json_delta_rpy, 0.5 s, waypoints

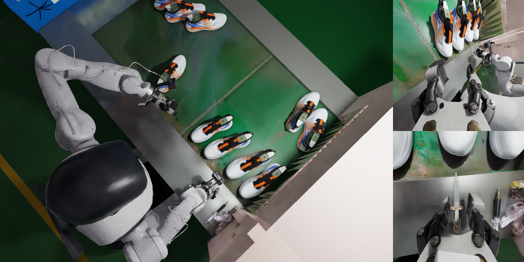R 324 -227 32, 49 -7 -87, 7 -99 12, 40. L 365 198 220, 42 -74 -52, -30 -66 69, 46. Camera 285 -123 1382, 10 15 -98, 84 -54 0

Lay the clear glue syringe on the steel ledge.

{"right": {"position": {"x": 0.2, "y": 1.8, "z": -19.4}, "rotation": {"roll": -0.2, "pitch": 2.9, "yaw": -0.4}, "grip": 0.00}, "left": {"position": {"x": 0.1, "y": 0.0, "z": 0.1}}}
